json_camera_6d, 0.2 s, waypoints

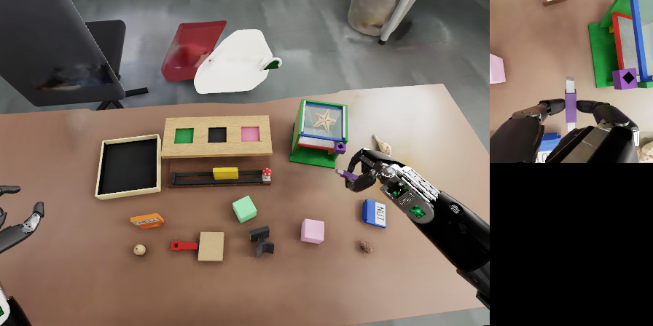R 261 30 630, -30 26 92, 30 -89 35, 13, tips 15 32 146, 1 65 143, -6 34 79, -21 38 75, -39 42 75. L -426 69 487, 29 -57 77, -75 -63 -18, 38, tips -45 14 140, -33 75 137, -20 31 71, -5 35 68, 12 40 69. Camera 667, 0 -46 -89
{"right": {"position": [0.261, 0.030, 0.630], "rotation": [-0.904, -0.383, -0.189, 0.301, -0.886, 0.353], "gripper": 0.013, "thumb": [0.015, 0.032, 0.146], "index": [0.001, 0.065, 0.143], "middle": [-0.006, 0.034, 0.079], "ring": [-0.021, 0.038, 0.075], "little": [-0.039, 0.042, 0.075]}, "left": {"position": [-0.426, 0.069, 0.487], "rotation": [-0.592, 0.525, 0.611, -0.752, -0.633, -0.185], "gripper": 0.038, "thumb": [-0.045, 0.014, 0.140], "index": [-0.033, 0.075, 0.137], "middle": [-0.020, 0.031, 0.071], "ring": [-0.005, 0.035, 0.068], "little": [0.012, 0.040, 0.069]}}

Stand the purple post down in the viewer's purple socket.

{"right": {"position": [0.259, -0.009, 0.598], "rotation": [-0.553, -0.680, -0.481, 0.616, -0.722, 0.314], "gripper": 0.000, "thumb": [0.015, 0.031, 0.146], "index": [0.001, 0.066, 0.143], "middle": [-0.006, 0.034, 0.079], "ring": [-0.021, 0.038, 0.075], "little": [-0.039, 0.042, 0.075]}, "left": {"position": [-0.426, 0.069, 0.487], "rotation": [-0.597, 0.525, 0.607, -0.748, -0.637, -0.186], "gripper": 0.038, "thumb": [-0.045, 0.013, 0.140], "index": [-0.033, 0.076, 0.137], "middle": [-0.020, 0.031, 0.071], "ring": [-0.005, 0.035, 0.068], "little": [0.012, 0.040, 0.069]}}
